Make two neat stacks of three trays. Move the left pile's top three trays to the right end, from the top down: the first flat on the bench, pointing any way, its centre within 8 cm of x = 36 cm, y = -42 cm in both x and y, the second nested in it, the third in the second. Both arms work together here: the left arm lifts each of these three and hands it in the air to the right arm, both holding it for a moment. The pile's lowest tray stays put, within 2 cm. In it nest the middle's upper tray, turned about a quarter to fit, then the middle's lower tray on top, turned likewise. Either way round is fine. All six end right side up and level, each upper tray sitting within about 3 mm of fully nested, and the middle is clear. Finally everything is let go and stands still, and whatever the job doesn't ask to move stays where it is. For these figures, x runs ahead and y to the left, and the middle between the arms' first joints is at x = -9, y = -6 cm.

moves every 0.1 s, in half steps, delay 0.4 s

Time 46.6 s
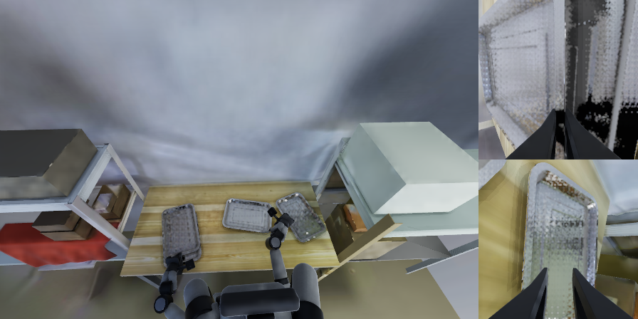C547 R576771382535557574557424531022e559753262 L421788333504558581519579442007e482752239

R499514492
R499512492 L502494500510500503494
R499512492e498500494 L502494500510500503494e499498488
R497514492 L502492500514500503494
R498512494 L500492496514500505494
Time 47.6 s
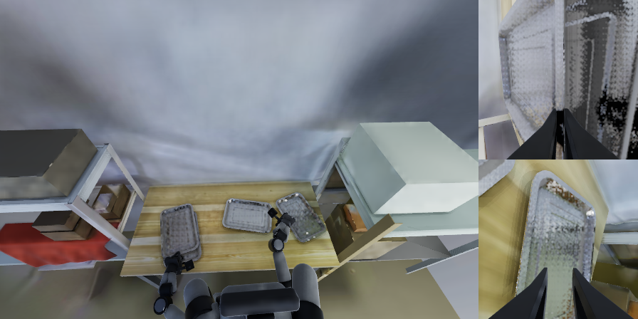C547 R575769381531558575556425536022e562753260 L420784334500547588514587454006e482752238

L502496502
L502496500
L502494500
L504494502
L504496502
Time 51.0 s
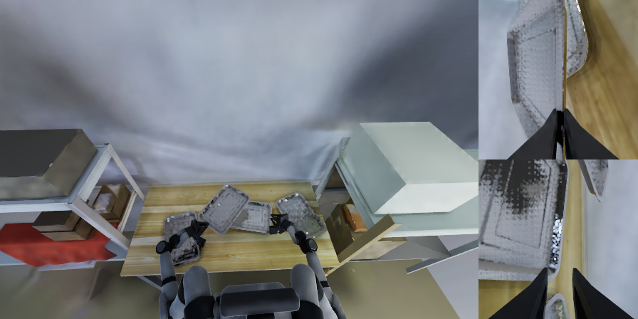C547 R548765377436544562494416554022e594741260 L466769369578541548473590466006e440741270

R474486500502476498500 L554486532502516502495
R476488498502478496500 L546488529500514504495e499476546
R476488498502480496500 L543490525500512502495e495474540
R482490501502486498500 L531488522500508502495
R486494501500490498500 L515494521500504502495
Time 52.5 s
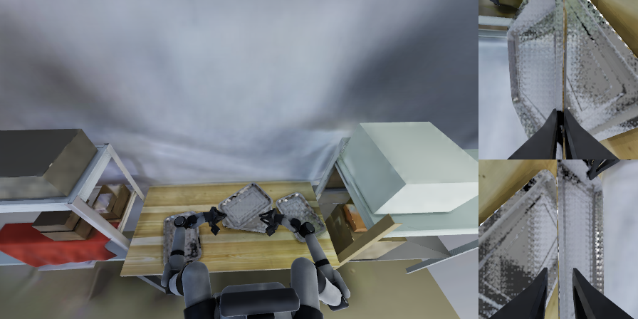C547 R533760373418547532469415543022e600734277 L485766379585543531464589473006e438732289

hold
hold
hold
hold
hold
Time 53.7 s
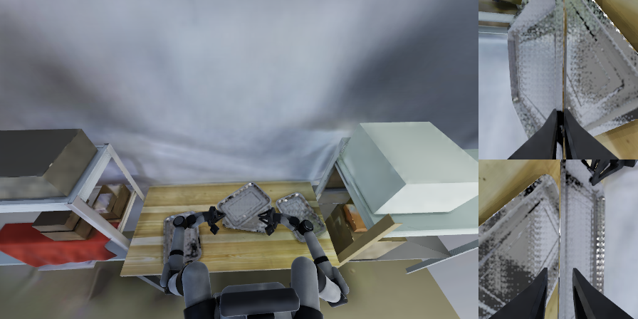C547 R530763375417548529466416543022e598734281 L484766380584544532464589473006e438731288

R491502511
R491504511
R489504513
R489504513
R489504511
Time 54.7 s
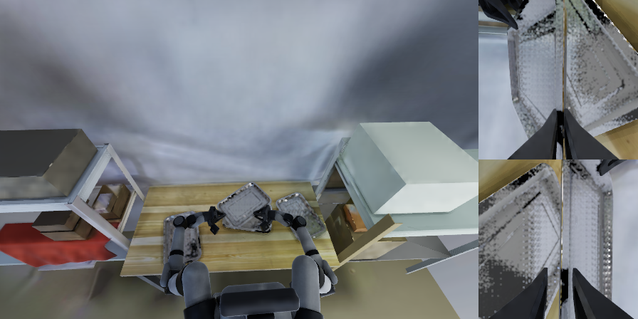C547 R526767382416547528467416542022e591735288 L484766380584544531464589473006e438731288

R500500502500500500495
R500500502500500500495
hold
hold
hold
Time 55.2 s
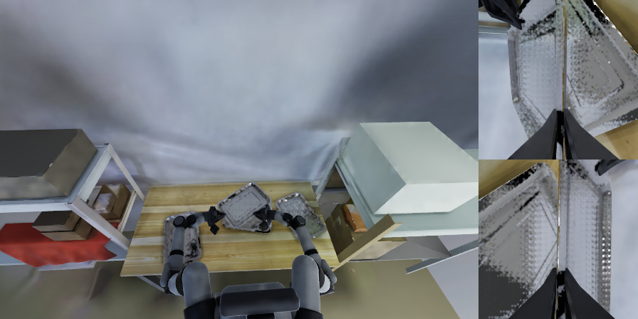C547 R525767382416546528467415542006e591735289 L484766380584544531463589473006e438731288

hold
L500500500500500500518
L500500500500500500518
L500500500500500500515
R498494500 L500504500
R498496500 L500506498
R498496500 L500506498
R498496500 L498504498
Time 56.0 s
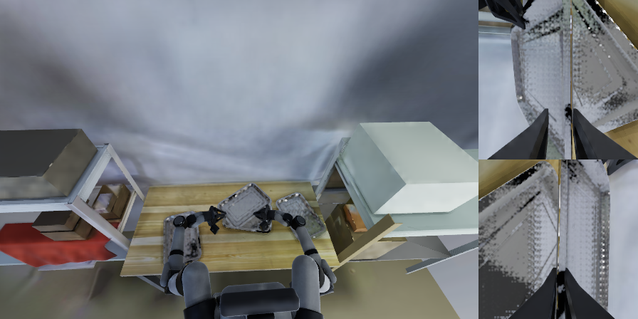C547 R526768382416547528467416543006e591735289 L484765380584544532464589473022e437731288

R498496500 L475492488
L449478481
L443478478
R528492506494516504495 L465492488
R553482513489530509495 L490504493
R569478512489538511495 L500506496
R566494506488538507495 L500504496e488490497
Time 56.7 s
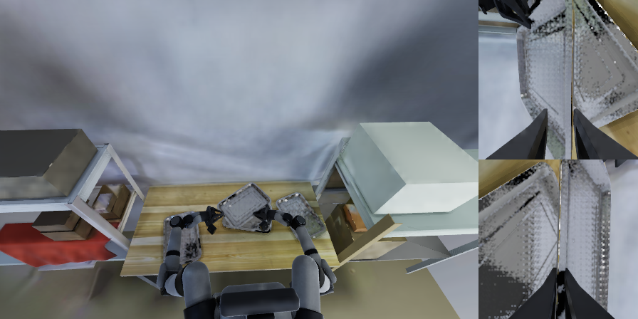C547 R525767382416547528467415542006e591736287 L477761378585542532465590473022e434729287

R554496497488536507495 L500504496e486488497
R552496499490536505495 L498504498
R552498499492536503495 L498500504
R548500497492536503495
R544500495492538503495e472528444
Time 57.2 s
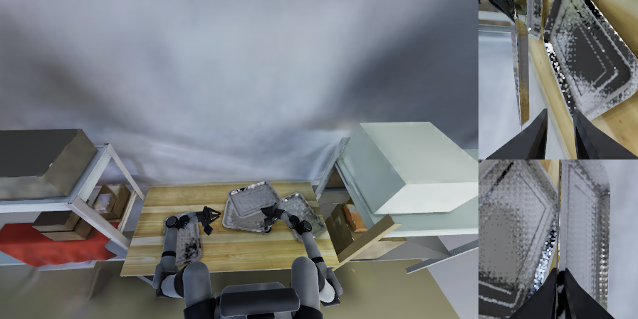C547 R540762387426544552491418556006e594739276 L476761377585543531464589473022e431727286

R540502495494540504495e463530448
R536506494496540502495 Le488490497
R539510492494538500495 Le488488497
R541506493496540500495
R539506492498540498495
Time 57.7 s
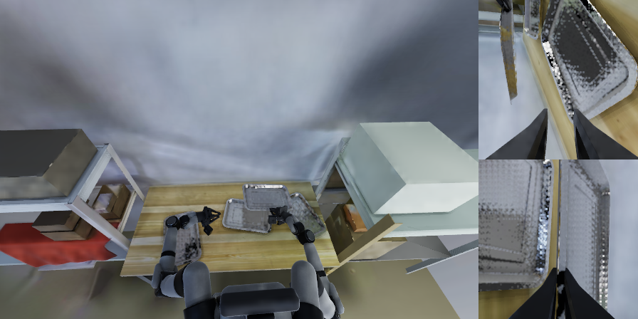C547 R552761387447546571513422561006e590744264 L476761377584543532464589473022e431726286

R533506492498538496495
R529510490496538496495
R533510490498540496495
R531508488500540496495
R529510488498538494495
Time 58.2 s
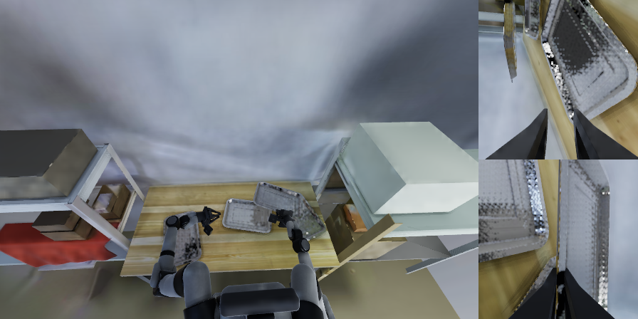C547 R561764385472551581530424558006e582748256 L476761377584544531464589473022e430725286

R529510488498538494495
R527508490501536492495e452512501 Le490490497
R523508489501532492495e456510503 Le490490497
R519512491498526496495
R512508495498514498495
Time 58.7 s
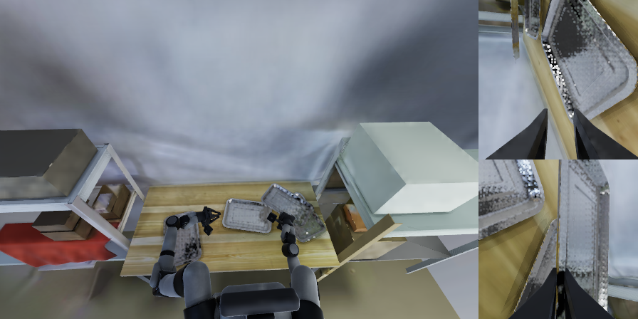C547 R570768382506554584545424546006e572751253 L476761377584544532464589473022e429725286

R512502497500512496495
R512498497502516494495
R512502497500518494495
R512504497500518494495
R512500499500514494495
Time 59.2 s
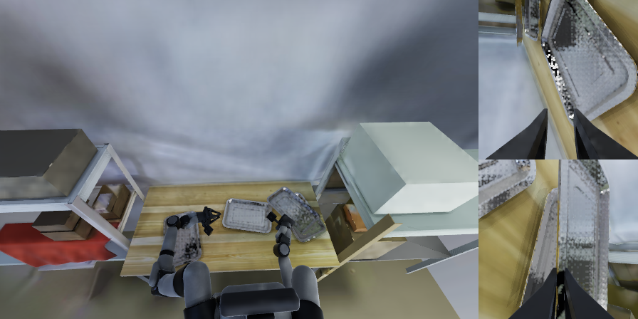C547 R573770380520556581550424540006e566752254 L476761377584544531464589473022e429724286

R506496502502506496495
R504492504
R504494502
R504494502
R502496502
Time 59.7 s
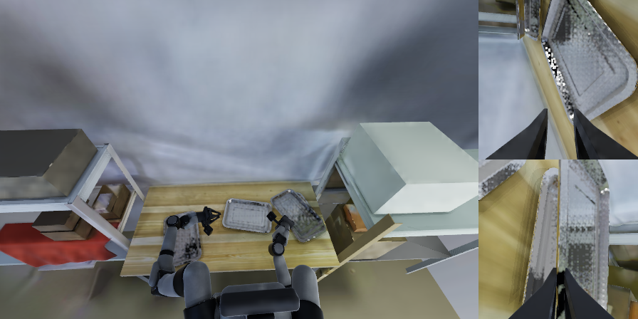C547 R574772378531556577553423535006e563753256 L476761377584544531464589473022e429724286

R502496502
R502496502
hold
hold
hold
hold
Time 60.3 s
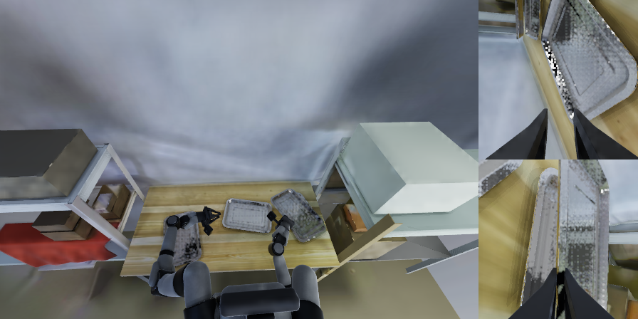C547 R574771379531555577552422534006e562753257 L476761377584544531464589473022e428724286

R523516512500516498495
R547534523498530496495
R541532521498526498495
R521532513500514500495
R513540509502510500495
R506550504500506502495
R496544498
R500514500500500502517
R506498498498502502517
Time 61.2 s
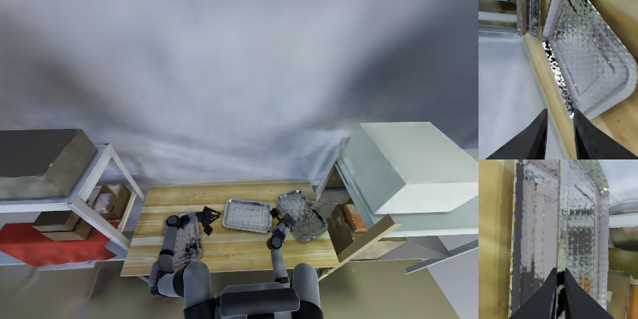C547 R583778383546553571554420525006e557753263 L476761377584544531464589473022e428724286

R490498493495500508515
R477500488493500512500
R465492484491494515500
R461486479491488515500
R479452483495478508500
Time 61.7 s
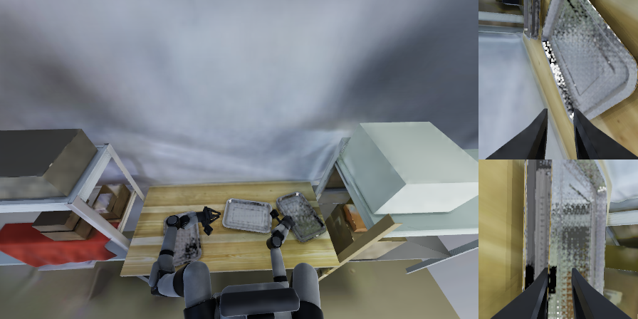C547 R583782383546554570556421524022e556753264 L476761377584544531464589473022e428724286

R487436485494468504500
R493462488494478500500
R499498490496494500500
R493526490494498502500
R493522490494498502500
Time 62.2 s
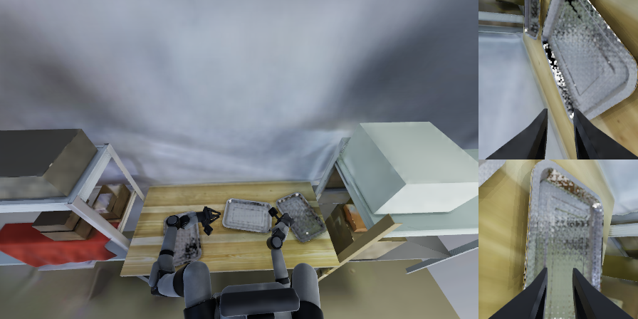C547 R576770382530559575558426535022e559753262 L476761377584544531464589473022e428724286

R493520492494498504500
R493520492496498504500
R496514494
R498512494
R498504498
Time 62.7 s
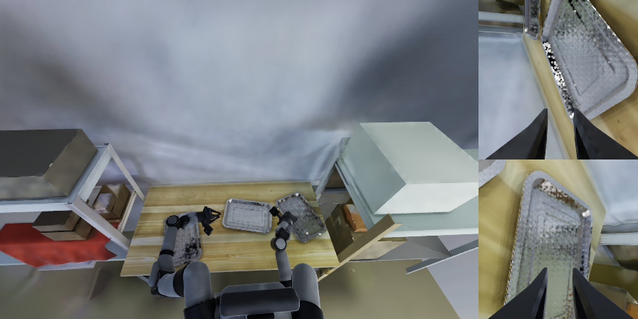C547 R577767382530559575556425536022e564753260 L476761377584544531464589473022e428724286

hold
hold
R482506523494486506478 L522508493488492507513
R467510546485474509478 L543516489475484512513
R464508560483468511490 L558522476469486516507
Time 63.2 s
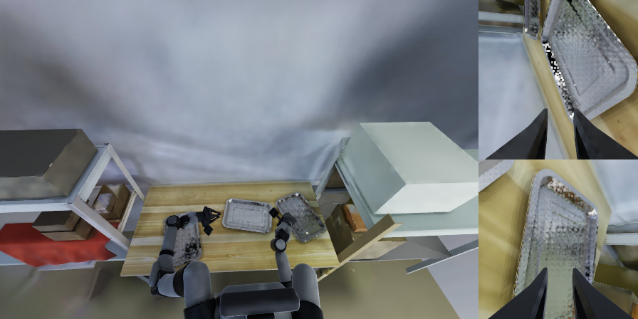C547 R576769381529560575557427537022e565753261 L476761377584544531464589473022e427723285

R464494566489468511500 L552534473465484516500
R462500562487468511500 L552530475465484516500
R460504560485466511500 L556524476467484514500
R464500562485466511500 L558524476467484514500
R466498562487468509500 L560526474467484514500
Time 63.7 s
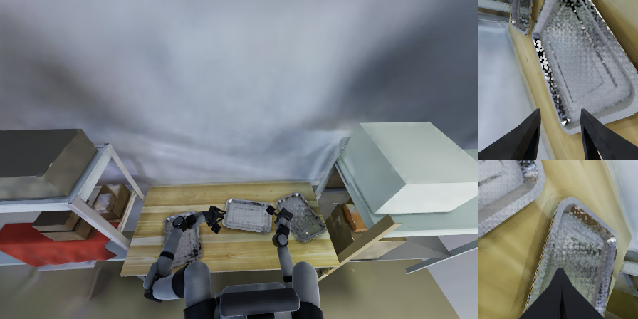C547 R568773390507570571553436557000e568751268 L486763377575558533460579453035e425722282

R462498562487468509500 L560522476467486514500
R462500562485468511500 L563516480469486512500
R464496564485468513500 L563514482469484514500e541532519
R462492566487468513500 L563510486471484514500e547532523
R456490565489468513500 L569510482469486512500
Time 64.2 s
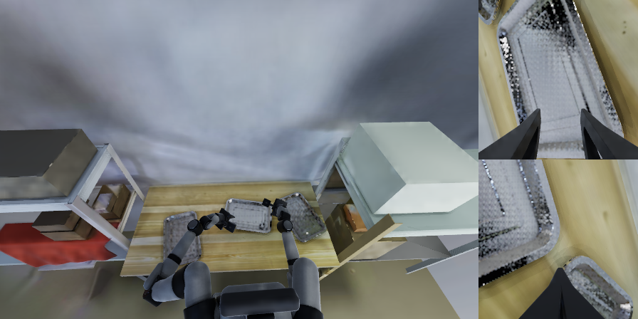C547 R556778404477580556535453581000e573744287 L500771371560577524461554425035e427724281

R456490565487468513500 L567512480469486512500
R473484544494482508500 L565508486471486512500
R484474525502494504500 L561510486469484514500
R489480509 L543502491482492507500
R494496504 L540498495486494505500
